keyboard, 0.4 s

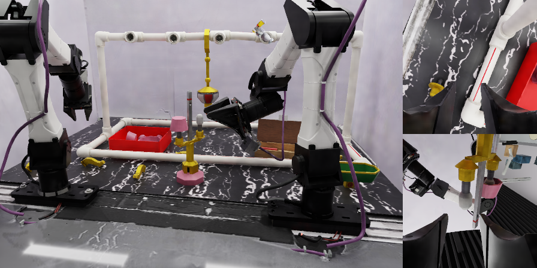R 25 205 791, -93 34 -16, 19 4 -98, 46. L -412 264 998, -16 69 70, 97 -2 24, 37. Camera 383, 0 31 95, 100 0 0

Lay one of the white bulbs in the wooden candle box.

R> a12 f4 s3 k1 q3 x1
